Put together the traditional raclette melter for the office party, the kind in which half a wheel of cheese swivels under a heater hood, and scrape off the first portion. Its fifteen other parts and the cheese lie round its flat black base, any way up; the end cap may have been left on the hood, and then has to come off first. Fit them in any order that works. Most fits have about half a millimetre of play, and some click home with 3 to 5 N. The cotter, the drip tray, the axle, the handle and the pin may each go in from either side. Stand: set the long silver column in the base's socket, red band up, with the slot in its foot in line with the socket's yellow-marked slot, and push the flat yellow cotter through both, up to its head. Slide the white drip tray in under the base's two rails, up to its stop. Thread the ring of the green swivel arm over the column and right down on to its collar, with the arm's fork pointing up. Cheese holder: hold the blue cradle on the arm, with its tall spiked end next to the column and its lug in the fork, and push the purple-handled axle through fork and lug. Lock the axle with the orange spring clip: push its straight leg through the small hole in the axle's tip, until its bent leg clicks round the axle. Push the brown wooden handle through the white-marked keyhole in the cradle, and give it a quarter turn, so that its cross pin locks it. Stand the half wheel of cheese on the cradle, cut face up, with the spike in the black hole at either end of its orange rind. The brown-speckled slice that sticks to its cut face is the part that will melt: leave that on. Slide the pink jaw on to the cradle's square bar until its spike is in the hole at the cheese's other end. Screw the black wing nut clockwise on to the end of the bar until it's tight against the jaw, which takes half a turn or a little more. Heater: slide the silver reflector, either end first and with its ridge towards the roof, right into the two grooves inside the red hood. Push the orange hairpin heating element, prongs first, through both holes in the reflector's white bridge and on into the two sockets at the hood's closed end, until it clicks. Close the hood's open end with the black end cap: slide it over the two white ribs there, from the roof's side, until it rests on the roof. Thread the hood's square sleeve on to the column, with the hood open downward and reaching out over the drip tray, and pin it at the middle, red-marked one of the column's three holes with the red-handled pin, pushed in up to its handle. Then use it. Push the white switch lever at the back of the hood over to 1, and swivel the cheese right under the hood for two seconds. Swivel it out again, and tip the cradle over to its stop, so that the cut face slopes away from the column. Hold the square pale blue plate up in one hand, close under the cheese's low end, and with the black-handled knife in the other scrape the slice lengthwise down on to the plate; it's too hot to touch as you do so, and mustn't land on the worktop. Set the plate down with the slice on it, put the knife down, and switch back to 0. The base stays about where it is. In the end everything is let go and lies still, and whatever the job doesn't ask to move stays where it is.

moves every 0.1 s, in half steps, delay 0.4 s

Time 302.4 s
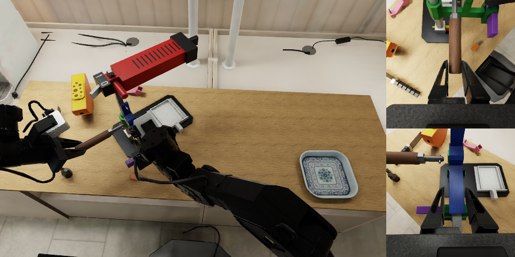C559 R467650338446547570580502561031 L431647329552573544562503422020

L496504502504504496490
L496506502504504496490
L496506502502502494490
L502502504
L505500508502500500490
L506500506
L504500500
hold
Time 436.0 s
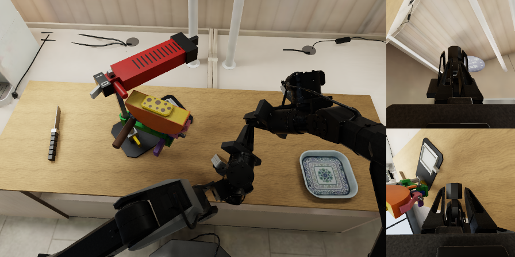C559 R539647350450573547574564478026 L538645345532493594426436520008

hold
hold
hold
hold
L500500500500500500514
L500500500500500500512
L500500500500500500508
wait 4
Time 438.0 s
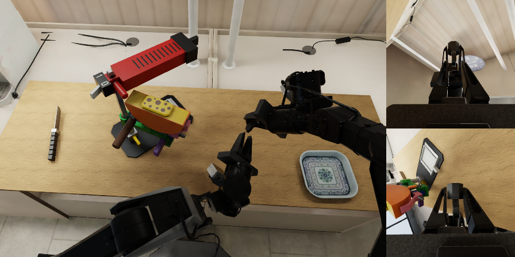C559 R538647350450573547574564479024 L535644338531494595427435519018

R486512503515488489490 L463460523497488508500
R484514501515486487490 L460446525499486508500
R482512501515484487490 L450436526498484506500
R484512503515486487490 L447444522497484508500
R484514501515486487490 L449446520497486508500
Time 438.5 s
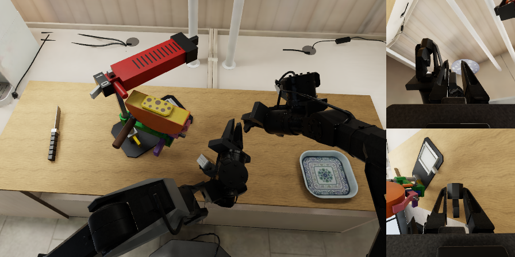C559 R536648351452572551580559492024 L526634343520498598430429513018

R482514499515486485490 L445448516497486508500
R482514499517486485490 L439452512497484508500
R482512499515486487490 L442454508497486508500
R484512499513486487490 L440458502495488508500
R484510499515486487490 L436460498493486509500
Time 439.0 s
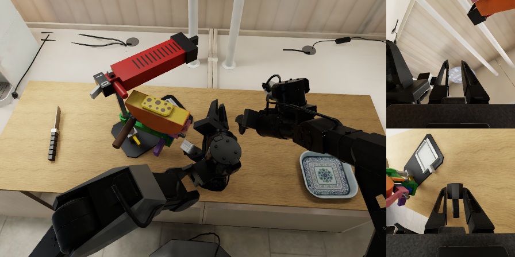C559 R533651352454570555587548511024 L513621348507501600435425505018

R484510499515488487490 L432458497493486509500
R488510497509492491490 L456470497496492504500
R488508497509490491490 L453476489496492504500
R488508499513488487490 L443482482492488507500
R484510499515488485490 L430474481493486509500
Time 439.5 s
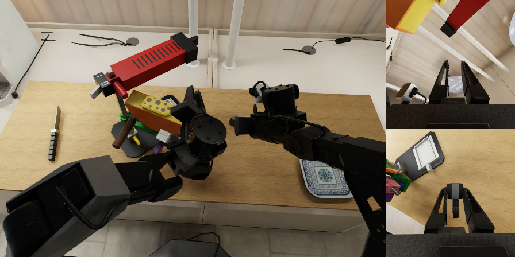C559 R529652352456567559590535528024 L498611349494507600441419502018

R488510497509492491490 L453474487496492504500
R488508497509492491490 L453484481496494502500
R488508497513490487490 L444494472492492507500
R482508495515488487490 L431490465490490507500
R488508495507490491490 L454486477496492502500
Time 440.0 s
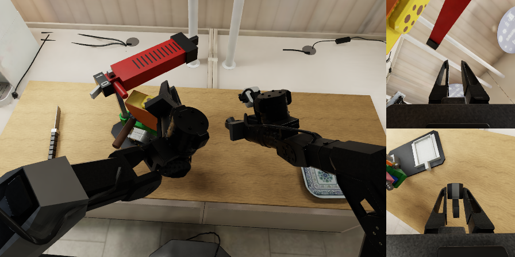C559 R527654352456565562589523538024 L485605346486510598444417501018

R490508497507492489490 L456494475496494502500
R488506497513490487490 L447510466492494505500
R481508493515488487490 L433508457490492507500
R488508495509492491490 L454500471496494502500
R490508495509492489490 L458512475496496500500
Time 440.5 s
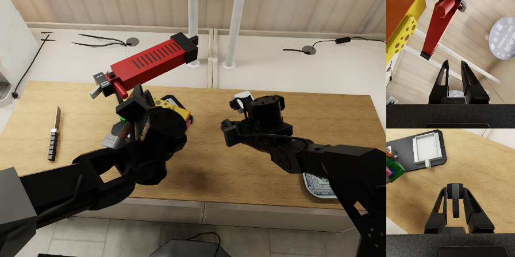C559 R524655351458563566588510547024 L473604340479515597447415502018

R488504495515490485490 L450530471492496501500
R483506493515488485490 L439536466490494501500
R488506495509492491490 L462520479494496498500
R487508493511490489490 L470526508496498496500
R483506491519486481490 L466540530495498492500
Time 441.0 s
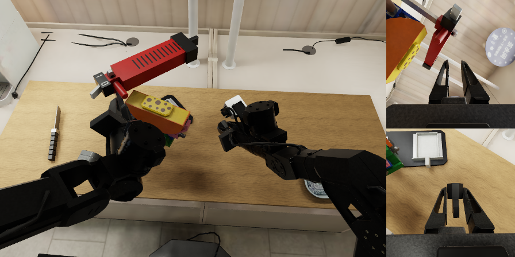C559 R522655351459559569584496554024 L462607333474520595449414504018

R485506491513490485490 L466536524496496496500
R483506489515488485490 L483518509
R481504489523486480490 L498504502
R477506484523484478490
R477508482522484476490
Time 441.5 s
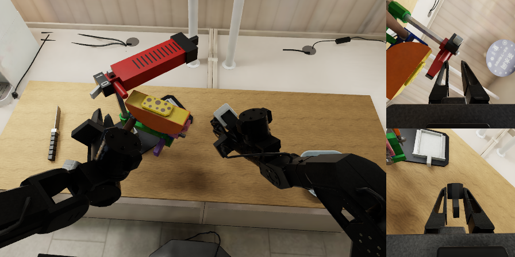C559 R519656349459556572577478560024 L452614333472525593446416507018

R479504483524486476490
R479504481524484476490
R479502479524484474490
R481502479524488474490
R478500477524488476490
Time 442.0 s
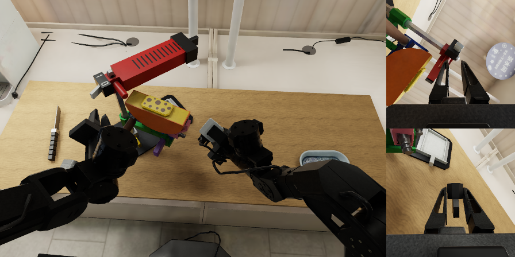C559 R514656346460547578560449562024 L450615333471526592445416506018

R478500475522486476490
R478500477522488476490
R477498480522490476490
R483502485513494487490
R486502495506496496490
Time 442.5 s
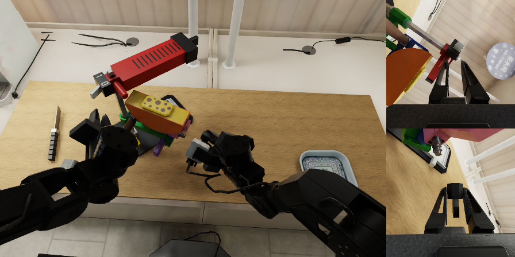C559 R509655342459538583538425553024 L450615333471526592445416507018

R486500501
R482500503504498496490
R480498503
R482498503504498496490
R482498501
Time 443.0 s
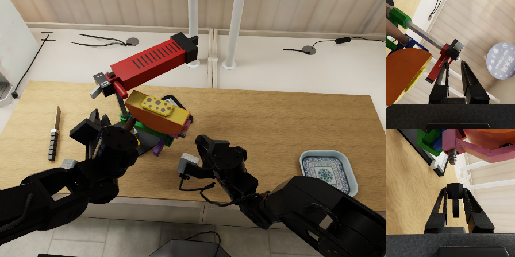C559 R506655339459534585527416546024 L450615333471526592445416507018

R486500501
R492500501
hold
hold
hold
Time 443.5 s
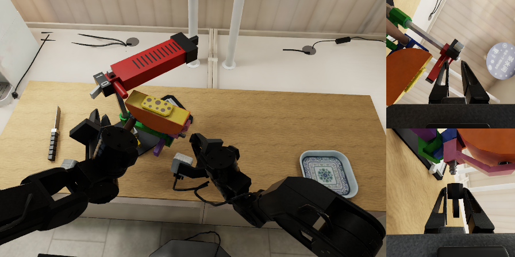C559 R502654340459532585525414544024 L450615333471526592445416507018

hold
R498506502500500502490
R498510504500500504490
R494510504
R490502503
R486496503
R488494503
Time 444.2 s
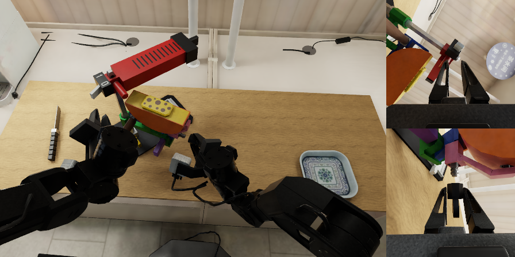C559 R501655341459532585524414544024 L450615333471526592445416507018

R494498500
hold
hold
hold
hold
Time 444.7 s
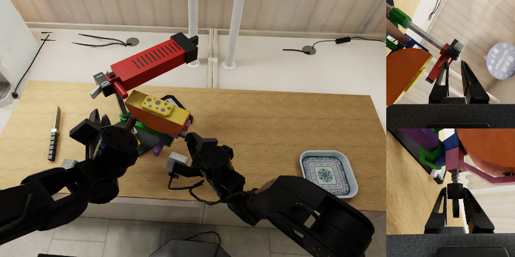C559 R499655341458531585525414544024 L450615333471526592445416507018

R498500502
R494500504
R492500503
R492500503
R492498503
R492498503
R486498503
R500500500500500500490
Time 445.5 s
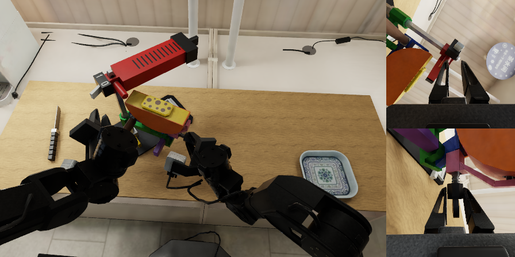C559 R498655342459531585525414544024 L450615333471526592445416507018

R500500500
hold
hold
R502500498
R506498498500500500490
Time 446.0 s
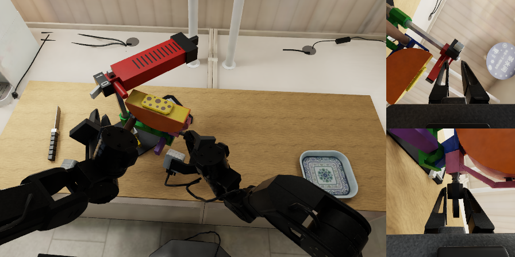C559 R498654343461532586526414544024 L450615333471526592445416507018

R508496499
R508498499
R506500500
R504498500
R504496500
R504496500
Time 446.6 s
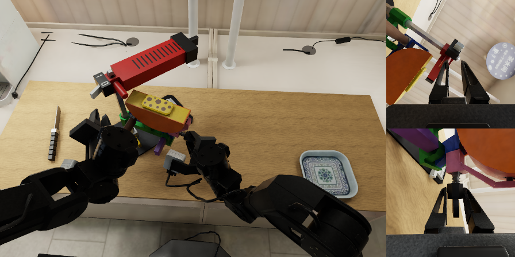C559 R499655342460532586525414544024 L450615333471526592445416507018

R502496500
R500496500
R500496500
hold
hold
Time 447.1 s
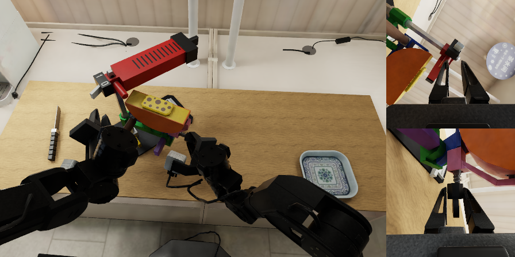C559 R499655342460533586525414544024 L450615333471526592445416507018

hold
hold
R506500500
R512500497
R514502495
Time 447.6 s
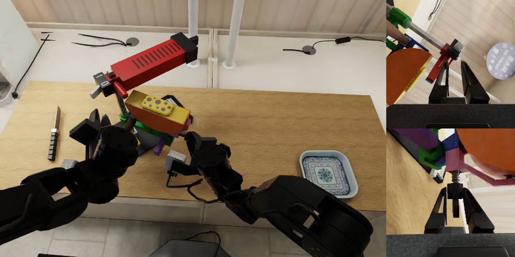C559 R499655342460532586525414544024 L450615333471526592445416507018

R516502495
R514502495
R516500497
R504500500
R494502502
R492504503
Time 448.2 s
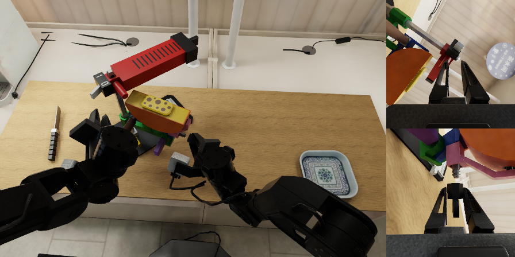C559 R501655341460532586526414544024 L450615333471526592445416507018

R496504502
R498504500
R498504500
R498504500
R498504500
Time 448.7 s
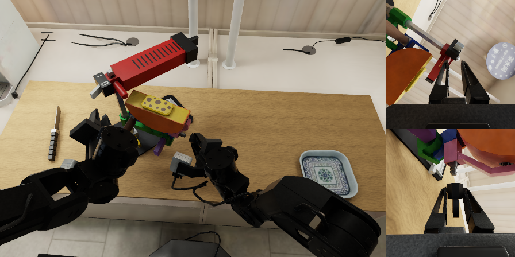C559 R502654341460531586526414543024 L450615333471526592445416507018

R498504500
hold
hold
hold
hold
R498500502500494502490
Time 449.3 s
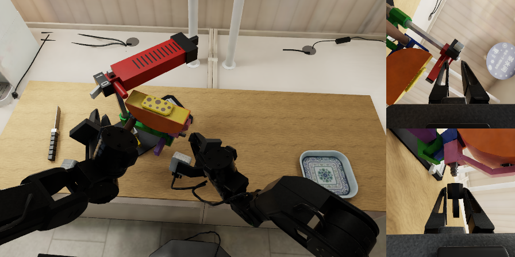C559 R502655341460531586526414543024 L450615333471526592446416507018

R496500506500490502490
R494502506
R495500508
R488498505
R490498505
R490500503
R492500503
R492500503
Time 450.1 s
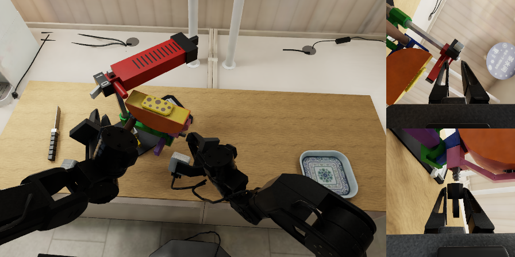C559 R500655342456531584525414545024 L450615333471526592446416507018

R490500505
R484498505
R500500500500500500490
R500500500500500500490
hold
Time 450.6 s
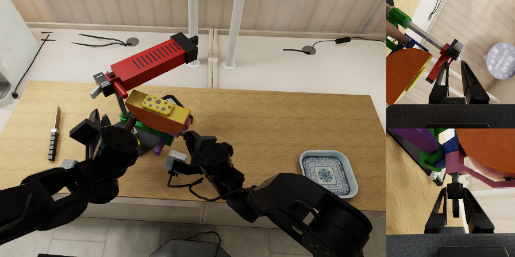C559 R498654343458531585525414544024 L450615333471526592446416507018

hold
R502500500
R508498499
R508500497
R508498497
R506500498
R504498500
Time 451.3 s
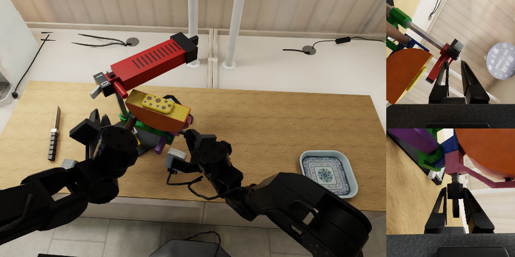C559 R498654344459531586525414544024 L450615333471526592446416507018

R504498502
R504498502
R504498502
R504498502
hold
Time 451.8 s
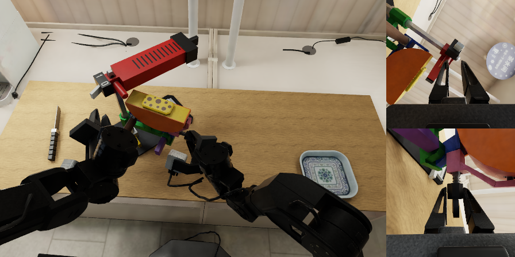C559 R499655343458532585525414544024 L450615333471526592446416507018

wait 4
R504500498
R510500495
R514500495
R514500495
R514502495
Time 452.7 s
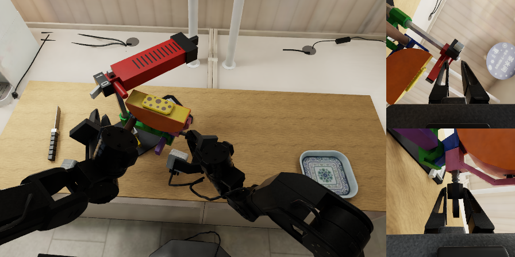C559 R499655343458532585525414544024 L450615333471526592446416507018

R514502493
R502502498
R490502501
R490504501
R494502500
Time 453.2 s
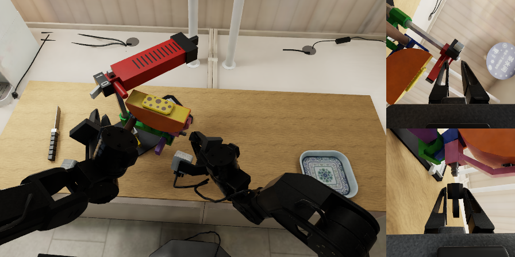C559 R503655342458532585525414544024 L450615333471526592446416507018

R496504498
R496504498
R496504498
R496504498
R496506498
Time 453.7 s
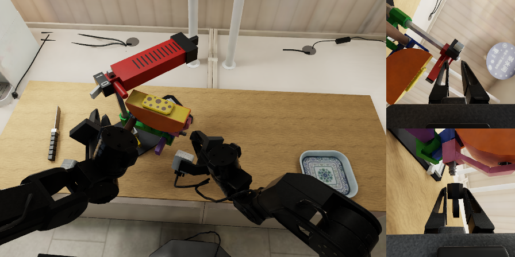C559 R502654342458531585526414544024 L450615333471526592446416507018

R498504500
hold
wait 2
R500502502500498500490
R500502506500496500490
R498502506498494500490
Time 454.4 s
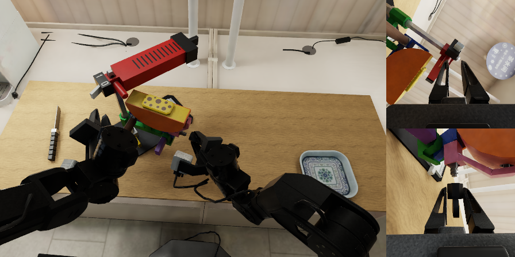C559 R502654342458531585525414544024 L450615333471526592446416507018

R501502508498494500490
R496500506
R490500507
R488500503
R494500502
R496500500
hold
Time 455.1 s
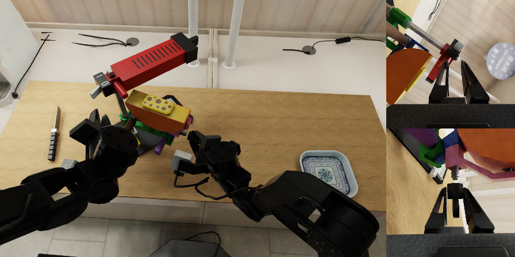C559 R500655343455532583524414546024 L450615333471526592446416507018

hold
hold
hold
R498502498
R496500500
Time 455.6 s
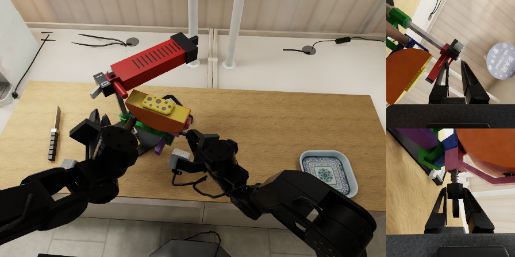C559 R499655343455532583523414545024 L450615333471526592446416507018

R494500500
R492498503
R492498503
R486500503
R480500503
R500500500500500500490
R500500500500500500490
hold
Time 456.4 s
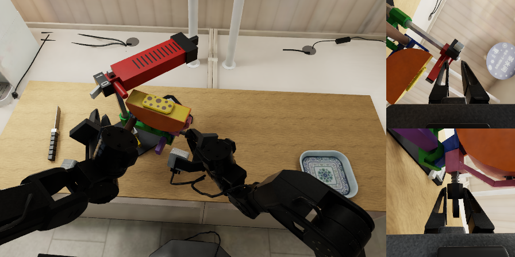C559 R499655344457532584523414545024 L450615333471526592446416507018

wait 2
R502500500
R504500498
R506500498
R506498498
R506498498
R504498500
hold
